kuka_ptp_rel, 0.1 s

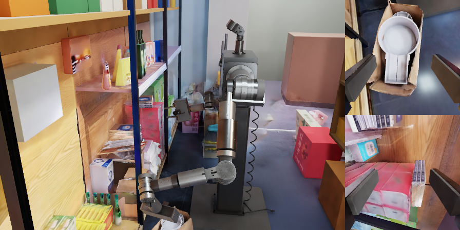R joints 104 -76 -135 -119 -41 74 -35, 435 -234 456, 95 -15 -26, 25 -4 97, 57. L joints -91 -50 93 -73 -77 93 117, 315 569 229, -15 -61 -78, -97 25 -2, 61. Camera 132 1705 1155, 13 -93 -34, -99 -14 0

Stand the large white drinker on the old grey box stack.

R: PTP_REL {A1 -0.82, A2 -0.46, A3 0.74, A4 0.34, A5 -0.66, A6 -1.16, A7 -0.18}
R: GRIP(56.4)
L: PTP_REL {A1 -1.09, A2 -0.10, A3 0.56, A4 2.50, A5 -0.11, A6 0.24, A7 3.40}
L: GRIP(60.4)
